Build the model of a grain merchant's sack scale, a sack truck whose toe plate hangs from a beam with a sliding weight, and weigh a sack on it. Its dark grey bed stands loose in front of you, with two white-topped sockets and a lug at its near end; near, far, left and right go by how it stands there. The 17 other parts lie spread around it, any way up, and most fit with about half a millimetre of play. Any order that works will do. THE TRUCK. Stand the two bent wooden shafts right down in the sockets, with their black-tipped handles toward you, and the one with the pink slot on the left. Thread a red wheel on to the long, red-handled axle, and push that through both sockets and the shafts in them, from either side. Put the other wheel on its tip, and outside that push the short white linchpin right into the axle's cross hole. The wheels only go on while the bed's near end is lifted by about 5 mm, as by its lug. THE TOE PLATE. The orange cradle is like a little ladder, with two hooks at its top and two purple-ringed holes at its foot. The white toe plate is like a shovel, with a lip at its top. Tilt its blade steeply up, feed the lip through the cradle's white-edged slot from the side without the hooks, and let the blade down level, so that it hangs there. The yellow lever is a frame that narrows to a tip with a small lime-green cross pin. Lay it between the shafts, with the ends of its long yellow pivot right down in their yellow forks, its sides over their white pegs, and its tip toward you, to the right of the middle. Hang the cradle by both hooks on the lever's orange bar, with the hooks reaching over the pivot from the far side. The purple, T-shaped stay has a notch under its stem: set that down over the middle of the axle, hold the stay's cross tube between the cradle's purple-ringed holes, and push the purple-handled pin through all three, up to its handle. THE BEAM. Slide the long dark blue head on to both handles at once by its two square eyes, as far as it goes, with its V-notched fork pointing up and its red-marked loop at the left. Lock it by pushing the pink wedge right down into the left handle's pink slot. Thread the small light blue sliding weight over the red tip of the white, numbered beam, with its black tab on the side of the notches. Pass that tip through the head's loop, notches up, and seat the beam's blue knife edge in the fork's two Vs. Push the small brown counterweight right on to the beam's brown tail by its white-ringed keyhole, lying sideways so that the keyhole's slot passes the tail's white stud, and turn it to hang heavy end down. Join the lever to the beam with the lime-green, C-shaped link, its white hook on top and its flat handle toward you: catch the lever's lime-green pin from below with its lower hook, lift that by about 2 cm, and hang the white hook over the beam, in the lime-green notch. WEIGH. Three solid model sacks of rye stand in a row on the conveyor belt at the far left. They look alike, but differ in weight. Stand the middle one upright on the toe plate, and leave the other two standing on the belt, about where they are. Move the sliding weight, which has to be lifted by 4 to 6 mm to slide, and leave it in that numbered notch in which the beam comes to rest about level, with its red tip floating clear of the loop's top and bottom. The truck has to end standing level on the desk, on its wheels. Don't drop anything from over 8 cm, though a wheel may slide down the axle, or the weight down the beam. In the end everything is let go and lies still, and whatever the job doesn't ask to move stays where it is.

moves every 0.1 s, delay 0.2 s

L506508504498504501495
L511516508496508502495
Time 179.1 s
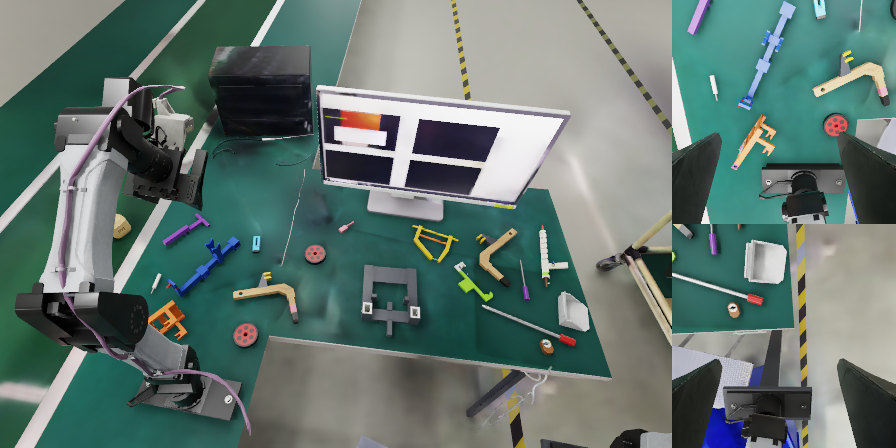C553 R655642327505590544599502485087 L424643365507590542598500483087

L518527512493513504489
L522532514492516505492
L518527511493515505495
L518527509494515506491
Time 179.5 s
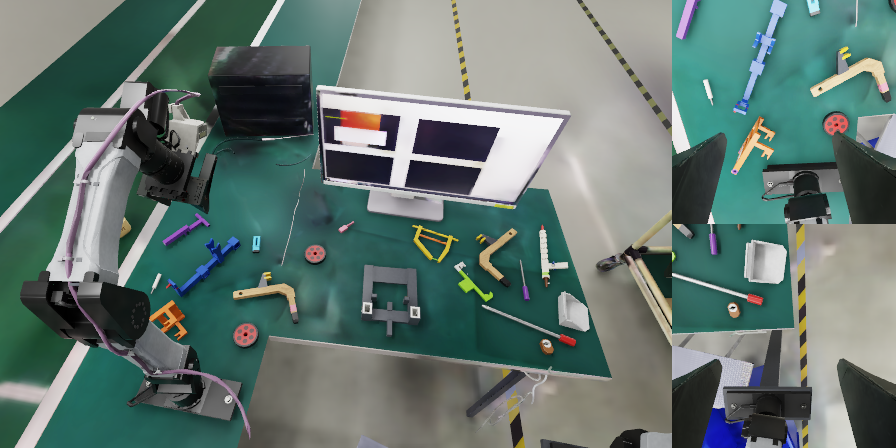C553 R655642327505590544599502485087 L428648367509593536597500475077

L520529508494517506491
L520527506494516506495
L520530504494516506491
L521531504494517507491
